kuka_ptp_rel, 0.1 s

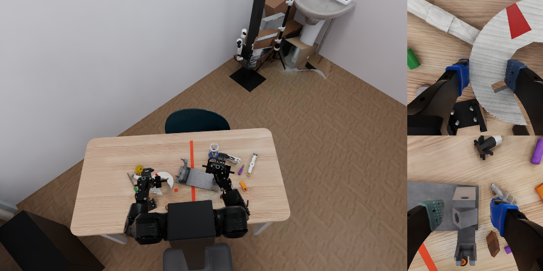R joints 25 18 -22 85 12 -37 -77, 326 -144 110, 25 -10 -96, -33 -95 1, 52. L joints -18 -26 17 74 -32 12 62, 304 217 49, 26 3 -96, 9 -100 0, 39. Camera -162 -38 1334, 50 -3 -86, -8 -100 -1

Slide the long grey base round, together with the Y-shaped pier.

R: PTP_REL {A1 0.08, A2 -0.16, A3 0.33, A4 -0.68, A5 0.21, A6 0.31, A7 0.50}
R: GRIP(50.8)
L: GRIP(0.0)
